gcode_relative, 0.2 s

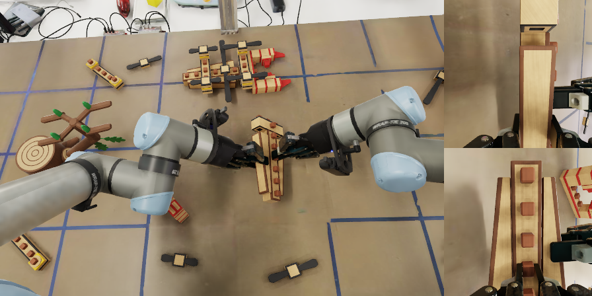R 466 -121 101, 0 71 -70, 3 70 71, 14. L 447 -73 103, 1 -75 -66, -2 -66 75, 32. Camera 181 -18 786, 41 5 -91, -2 -100 -7

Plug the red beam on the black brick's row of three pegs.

T1 G91 G1 X0.4 Y0.4 Z0.8 A0.0 B0.0 C0.0 S0.0
T2 G91 G1 X-0.1 Y-0.1 Z-1.2 A0.0 B0.0 C0.0 S0.0
